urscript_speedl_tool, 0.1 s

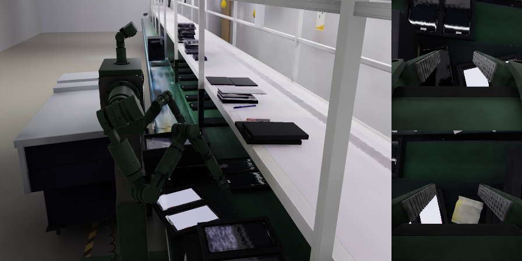R 139 830 1497, 43 89 16, 21 8 -98, 84. L 0 842 2023, 44 90 3, 20 -6 -98, 69. Camera 1087, 0 34 94, 100 0 0

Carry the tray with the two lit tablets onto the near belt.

speedl(in_tool([-0.019, -0.007, 0.014, 0.00, 0.00, 0.00]), a=5) # right
rq_move(68) # right
speedl(in_tool([-0.041, 0.007, 0.013, 0.04, 0.00, 0.04]), a=5) # left
rq_move(122) # left
